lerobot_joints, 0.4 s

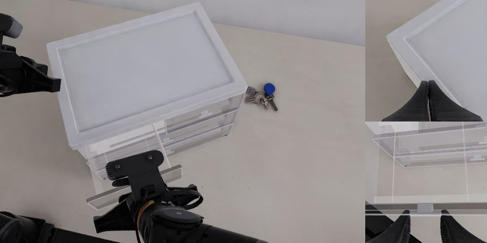R joints 91 86 -59 -26 44 68, 108 49 179, 34 38 -86, 53 -83 -16, 28. L joints -10 56 -54 0 52 -1, 266 263 282, 64 -7 -77, -10 -99 1, 0. Camera 12 -49 708, 44 9 -89, 21 -98 0
{"right_j1.pos": 91.3, "right_j2.pos": 85.9, "right_j3.pos": -59.1, "right_j4.pos": -25.6, "right_j5.pos": 44.0, "right_j6.pos": 67.9, "right_grip.pos": 29, "left_j1.pos": -10.0, "left_j2.pos": 56.0, "left_j3.pos": -53.7, "left_j4.pos": -0.5, "left_j5.pos": 52.2, "left_j6.pos": -1.3, "left_grip.pos": 0}

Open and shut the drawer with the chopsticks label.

{"right_j1.pos": 84.2, "right_j2.pos": 93.4, "right_j3.pos": -64.7, "right_j4.pos": -30.3, "right_j5.pos": 36.6, "right_j6.pos": 66.2, "right_grip.pos": 17, "left_j1.pos": -10.0, "left_j2.pos": 56.0, "left_j3.pos": -53.7, "left_j4.pos": -0.5, "left_j5.pos": 52.2, "left_j6.pos": -1.3, "left_grip.pos": 0}
